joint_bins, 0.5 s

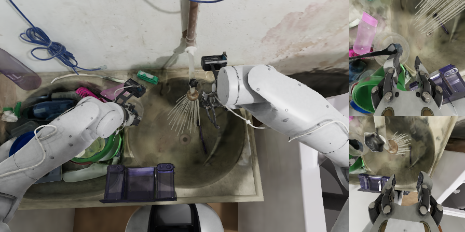R joints 11 -52 6 -97 -6 54 88, 467 -138 244, 22 6 -97, 10 -99 -3, 59. L joints 20 -47 -17 -98 19 16 -66, 476 141 112, 31 -21 -93, -57 -82 0, 34. Camera 239 -2 854, 30 -1 -96, -3 -100 0

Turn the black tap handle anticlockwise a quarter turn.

161 80 102 194 167 112 122 126 128 128 128 128 128 128 128 72
